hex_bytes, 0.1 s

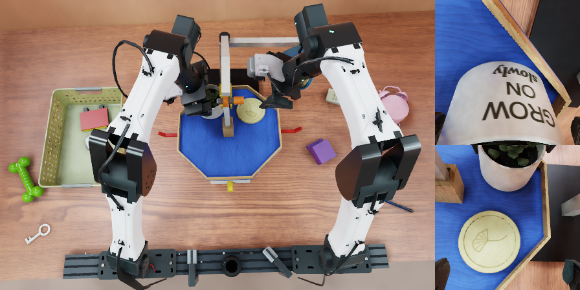R 104 693 375, -58 82 2, -2 -4 100, 86. L -41 746 380, 35 94 1, -12 3 99, 90. Camera 895, -1 95 32, 100 1 0

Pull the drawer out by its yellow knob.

8367657637C47CA8A915F7ED7FA75F800800800070
